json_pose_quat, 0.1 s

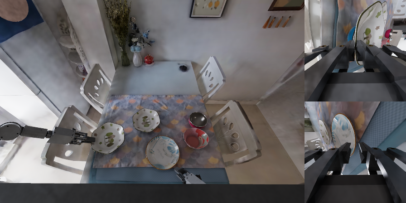R 270 -131 90, 57 35 -74, -64 -38 -67, 20. L 433 363 115, 18 -66 -73, 18 -71 69, 4. Base. Camera 106 -3 850, 65 1 -76, 0 -100 -1
{"right": {"position": [0.270, -0.131, 0.090], "rotation": [0.313, -0.812, 0.461, -0.176], "gripper": 0.020}, "left": {"position": [0.433, 0.363, 0.115], "rotation": [0.365, 0.922, 0.117, 0.052], "gripper": 0.004}, "base": [0.000, 0.000, 0.000]}

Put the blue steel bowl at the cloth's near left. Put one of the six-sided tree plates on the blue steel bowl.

{"right": {"rotation": [0.313, -0.812, 0.460, -0.176], "gripper": 0.021}, "left": {"position": [0.432, 0.362, 0.108], "rotation": [0.365, 0.922, 0.118, 0.052], "gripper": 0.000}}
